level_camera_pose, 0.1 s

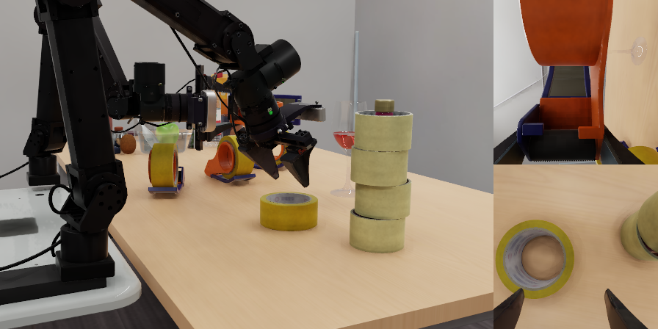R 69 190 919, 39 88 28, 57 0 -82, 73. L -23 97 1165, 97 3 22, -3 100 1, 60. Camera 288, 0 18 98, 100 0 0
R517548480539588528557500418073 L494524541597503522497600501060

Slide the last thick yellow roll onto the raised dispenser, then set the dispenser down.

R520552481541587528557499418040 L494524541597503522497600501019
